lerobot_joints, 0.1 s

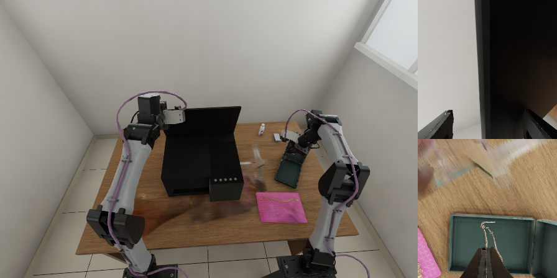R joints -12 124 123 -82 -20 -73, 444 -345 191, 19 30 -93, 88 -47 3, 0. L joints -11 102 118 -39 -11 85, 511 239 427, 92 0 -39, -39 0 -92, 49. Camera -80 76 898, 67 -3 -74, -6 -100 -1
{"right_j1.pos": -11.8, "right_j2.pos": 123.6, "right_j3.pos": 123.4, "right_j4.pos": -82.1, "right_j5.pos": -19.6, "right_j6.pos": -72.7, "right_grip.pos": 0, "left_j1.pos": -11.4, "left_j2.pos": 102.0, "left_j3.pos": 117.6, "left_j4.pos": -38.9, "left_j5.pos": -10.8, "left_j6.pos": 85.5, "left_grip.pos": 54}

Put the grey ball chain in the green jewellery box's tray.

{"right_j1.pos": -13.6, "right_j2.pos": 128.6, "right_j3.pos": 126.4, "right_j4.pos": -84.8, "right_j5.pos": -15.3, "right_j6.pos": -78.7, "right_grip.pos": 0, "left_j1.pos": -11.4, "left_j2.pos": 102.0, "left_j3.pos": 117.6, "left_j4.pos": -38.9, "left_j5.pos": -10.8, "left_j6.pos": 85.5, "left_grip.pos": 53}
